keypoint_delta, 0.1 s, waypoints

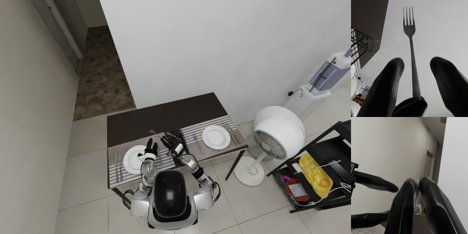R -89 745 434, -73 -48 49, 62 -14 78, 2. L -151 784 436, 4 17 99, -47 -87 17, 30. Camera 1061, -2 79 62, 100 3 0

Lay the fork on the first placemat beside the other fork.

R495503497502501502496502495 L499497504496507501503513496
